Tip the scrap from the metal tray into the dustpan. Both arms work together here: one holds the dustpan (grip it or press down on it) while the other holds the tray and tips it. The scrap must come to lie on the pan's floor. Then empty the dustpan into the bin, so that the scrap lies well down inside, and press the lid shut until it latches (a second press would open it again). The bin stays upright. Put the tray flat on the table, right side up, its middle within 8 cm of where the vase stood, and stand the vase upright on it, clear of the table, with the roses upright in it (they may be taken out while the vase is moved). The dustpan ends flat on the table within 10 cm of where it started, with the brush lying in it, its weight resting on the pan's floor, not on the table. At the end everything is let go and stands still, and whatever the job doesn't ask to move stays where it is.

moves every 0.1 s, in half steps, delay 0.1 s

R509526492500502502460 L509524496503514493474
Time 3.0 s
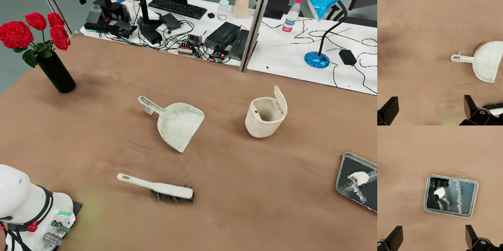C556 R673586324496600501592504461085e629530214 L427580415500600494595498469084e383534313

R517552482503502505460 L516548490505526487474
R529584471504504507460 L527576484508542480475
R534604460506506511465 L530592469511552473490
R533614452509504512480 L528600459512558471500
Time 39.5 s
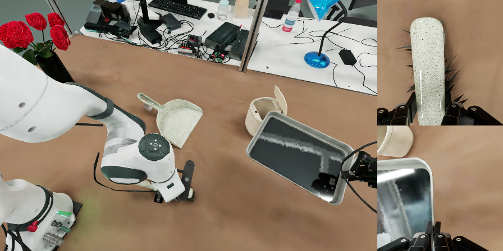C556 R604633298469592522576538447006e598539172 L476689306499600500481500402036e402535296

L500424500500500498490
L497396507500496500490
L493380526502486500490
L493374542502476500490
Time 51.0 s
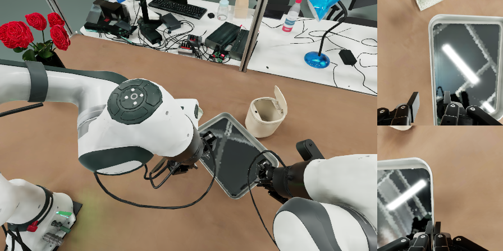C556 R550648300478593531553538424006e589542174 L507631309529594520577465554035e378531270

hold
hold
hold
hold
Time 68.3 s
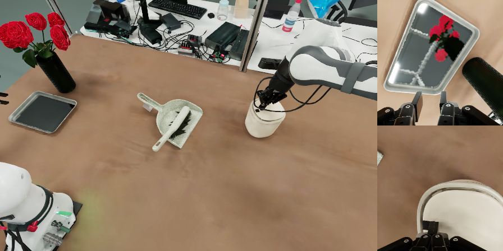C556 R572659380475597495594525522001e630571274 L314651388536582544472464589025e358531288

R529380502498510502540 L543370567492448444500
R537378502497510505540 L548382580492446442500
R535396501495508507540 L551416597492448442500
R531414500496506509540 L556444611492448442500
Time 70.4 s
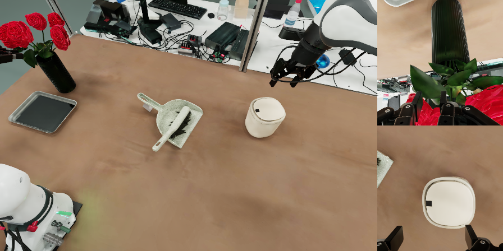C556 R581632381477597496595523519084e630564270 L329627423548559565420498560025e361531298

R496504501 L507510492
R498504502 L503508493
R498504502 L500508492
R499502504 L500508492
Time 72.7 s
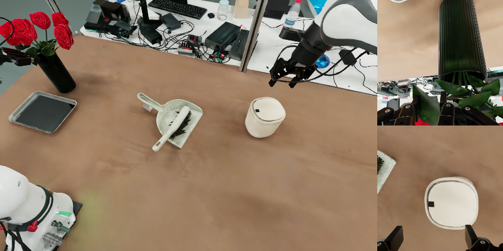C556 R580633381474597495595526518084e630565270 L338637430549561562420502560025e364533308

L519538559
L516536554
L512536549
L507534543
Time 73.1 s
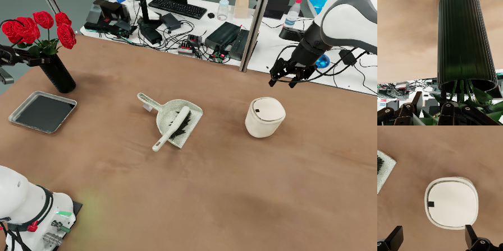C556 R580633381474597495595526518084e630565270 L343643436549561562420502560025e367535315

L504534538506500501500
L503534532
L502538528
L503534526
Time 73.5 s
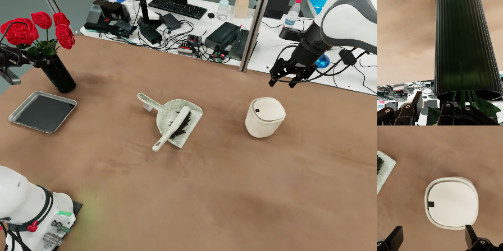C556 R580633381474597495595526518084e630565270 L344647439548562563420502560025e368537320

L503532522
L501524516
L501520512
L502516510
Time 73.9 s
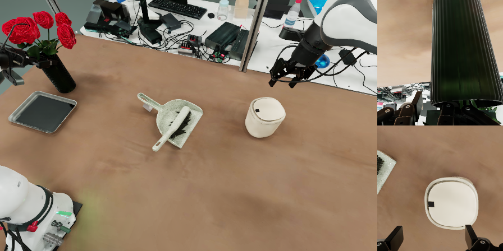C556 R580633381474597495595526518084e630565270 L344650441547562563420501560025e369538323

L502516508
L502514508504502499474
L502514508504502499474
L502514508504502499476
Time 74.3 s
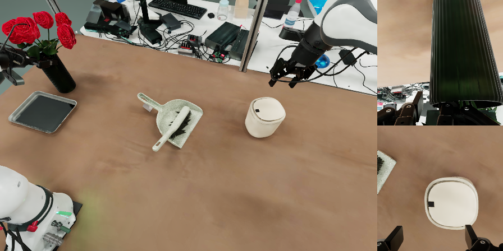C556 R580633381474597495595526518084e630565270 L344650441547562563420501560017e369538323

L499516506504502499490
L501516506504502499490
L501516506504502499489
L501516506
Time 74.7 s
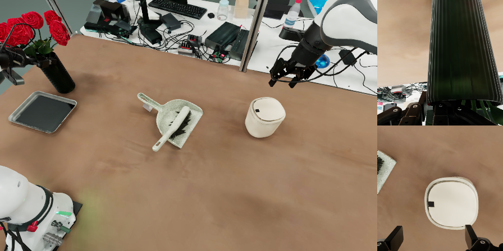C556 R580633381474597495595526518084e630565270 L344650441547562563420501560010e369538323

L501516506
L501516506
L501516506
L501504506
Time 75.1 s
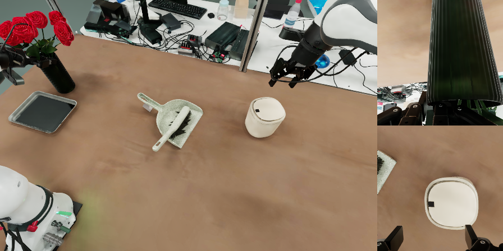C556 R580633381474597495595526518084e630565270 L344650441547562563420501560010e369538323

L501492506
L501474506
L501454506
L501428506
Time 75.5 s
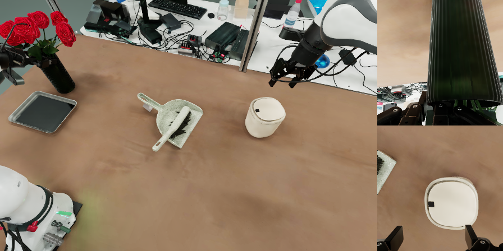C556 R580633381474597495595526518084e630565270 L344650441547562563420501560010e369538323

L501402506
L500382500506502499490
L500370492507500496490
L494378471509500496490
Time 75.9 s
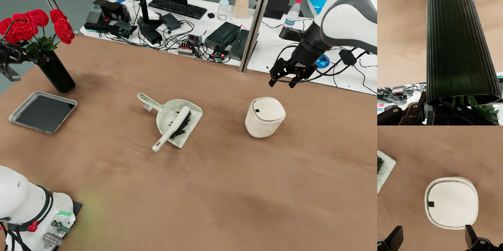C556 R580633381474597495595526518084e630565270 L344645441547564561420502560010e369537320

L490394451509500496490
L484418426509500496490
L481436408509500496490
L479448400509500494490
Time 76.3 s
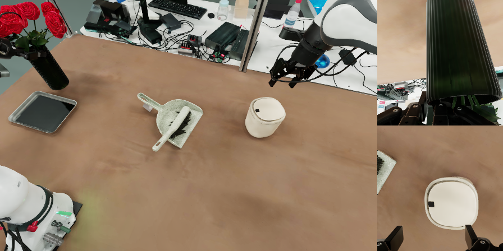C556 R580633381474597495595526518084e630565270 L341637435547564561420501560010e366533311

L478452398509500496490
L479454400511502496490
L479454402514502497490
L480458404514504497490
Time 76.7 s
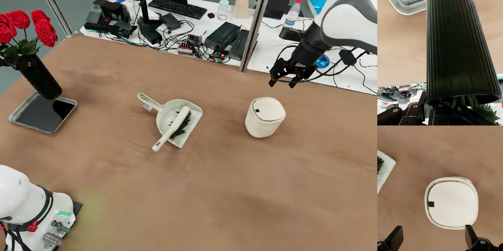C556 R580633381474597495595526518084e630565270 L336638421547565561419503559010e362531300

L483460412514504499490
L490456435514504499490
L495458446514504499490
L497460458514504499490
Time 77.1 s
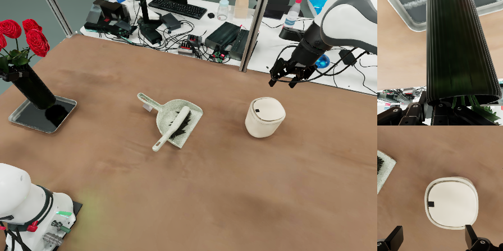C556 R580633381474597495595526518084e630565270 L333640409547564560419504559010e360530291

L496464462514504499490
L495464466514504499490
L497460474514504499490
L497458478514504499490
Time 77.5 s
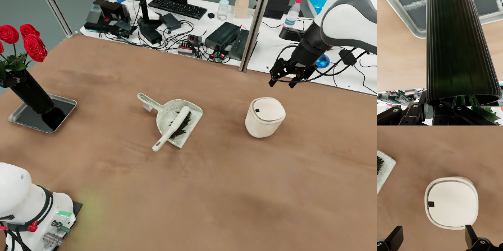C556 R580633381474597495595526518084e630565270 L332642404547564560419504559010e359530287

L498456480514504499490
L500456480514504499490
L500456480516504499490
L500456480516504499490
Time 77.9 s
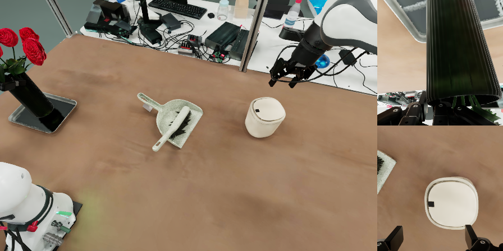C556 R580633381474597495595526518084e630565270 L331644401547565560419504559010e359530287

L501454484516504499490
L502450489514504499490
L503446495514504499490
L503446497514504499490
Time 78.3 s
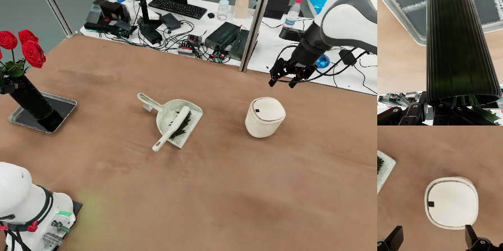C556 R580633381474597495595526518084e630565270 L330645399546565560419503559010e359530286

L503446497514504499490
L503446497514504499490
L503446497514504497490
L503446497514504497490
L503446497514504497490
L505456497514504497490
L507466496514504497490
L509480496514504497490
L511492496514502497490
L510500500514502497490
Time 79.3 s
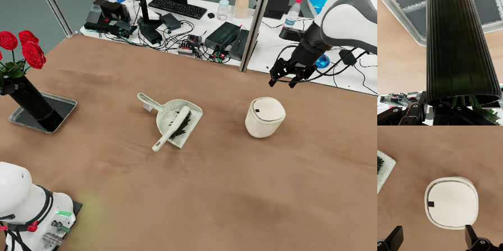C556 R580633381474597495595526518084e630565270 L331646398547564560420503560010e359530285

L509502506514500497490
L505502513512500498490
L502504518510500498490
L500508518508498498490
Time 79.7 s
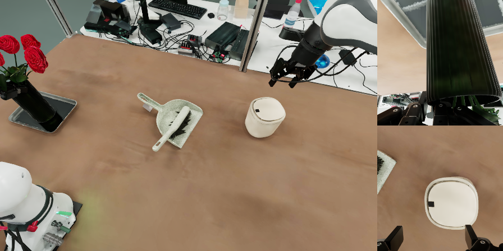C556 R580633381474597495595526518084e630565270 L332648396548563561420501561010e359531286

L500514518508498498490
L499516516506498499490
L499520515
L499520513
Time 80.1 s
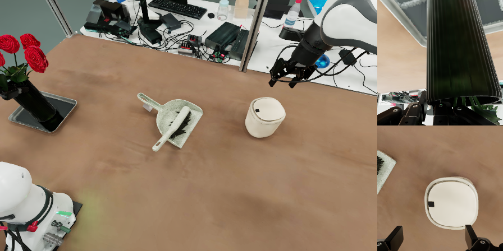C556 R580633381474597495595526518084e630565270 L333648397548561563420501560010e359531287

L496520511
L496520511500500500518
L496520511500500500518
L496520511500500500518
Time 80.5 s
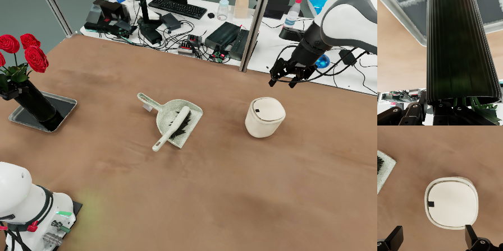C556 R580633381474597495595526518084e630565270 L333649397548560563420501560015e359531287

L494516511500500502508
L495510513
L495506513
L495506513
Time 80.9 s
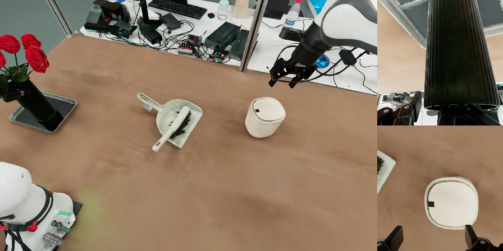C556 R580633381474597495595526518084e630565270 L333650396548561562421501561028e359531289

L495506513
L495506513
L495506513
L495506513
L494498509
L493488504
L489474498
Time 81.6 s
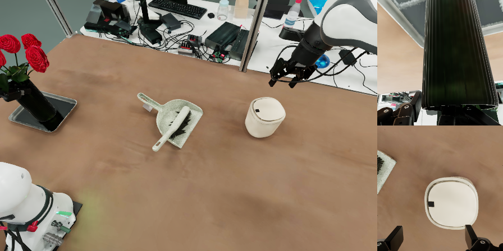C556 R580633381474597495595526518084e630565270 L333650397548561563420500561028e359531290

L488462492
L484452481
L481444467
L474434452
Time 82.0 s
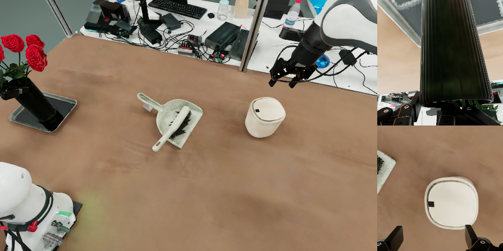C556 R580633381474597495595526518084e630565270 L331648398548561563421499561028e359531288

L467426442
L463422432
L461422424504502499500
L464442418504510509500
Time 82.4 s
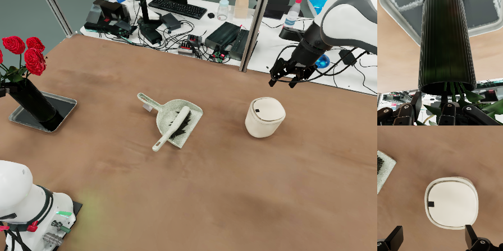C556 R580633381474597495595526518084e630565270 L325642392548562563421499561028e358531280

L465462413502518518500
L469494412502530530500
L471516412502540540500
L469534412504548546500
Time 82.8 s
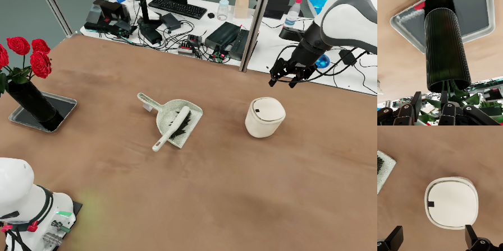C556 R580633381474597495595526518085e630565270 L318639381547566559428491568028e360532272

L469542412503550551500
L471550422503550553500
L475558432501550555500
L485572456502550557500
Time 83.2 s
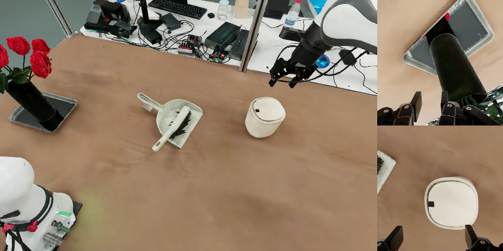C556 R580633381474597495595526518085e630565270 L313646370543576549451474583028e360532271

L495582477502550557500
L504592499500552557500
L509598514498552558500
L508602521496554558500
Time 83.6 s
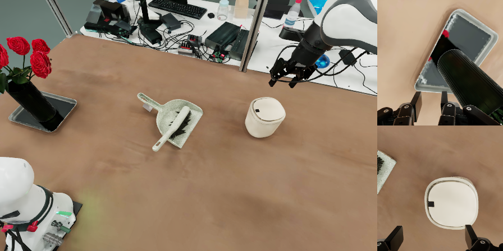C556 R580633381474597495595526518085e630565270 L312657368532585543482462590028e359531274

L507604525496552558500
L507598525499544551500
L505594525499538543500
L501578516498526531500
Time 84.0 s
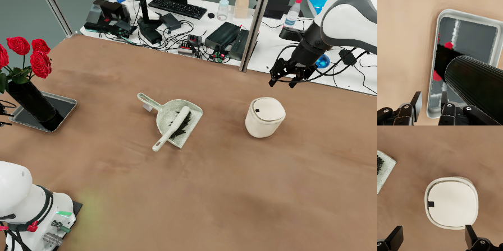C556 R580633381474597495595526518085e630565270 L314671373518591537515460591028e359531288

L494564509496516521500
L487538505497508515500
L482516504498504511500
L482502504499500506500
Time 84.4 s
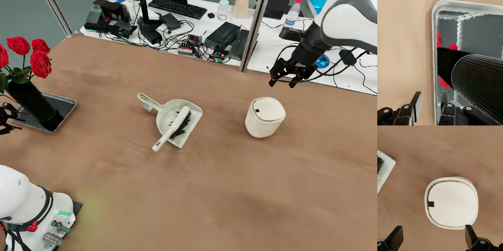C556 R580633381474597495595526518085e630565270 L316681374513593534527464589028e361532303

L488494502
L492492502
L494494499
L494494499
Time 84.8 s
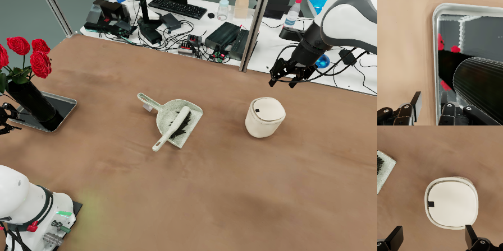C556 R580633381474597495595526518085e630565270 L314682375512594533528465589028e362532306

L496494499
L496494499
L496494501
L496494499
L496494499
L496494501
L496494501
L496494501
L496494501
L496494501
L496494501
L498494500
L500494500
L502494500
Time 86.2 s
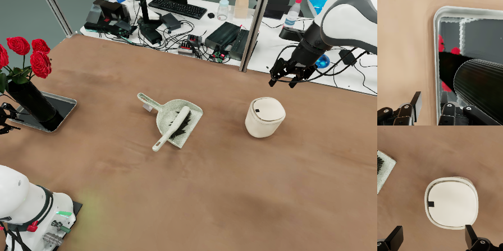C556 R580633381474597495595526518085e630565270 L313682375511594533528465589028e362532306

L502496500
L504496499
L504496499
L504496499
L504506507
L505516513
L504530520
L503544524
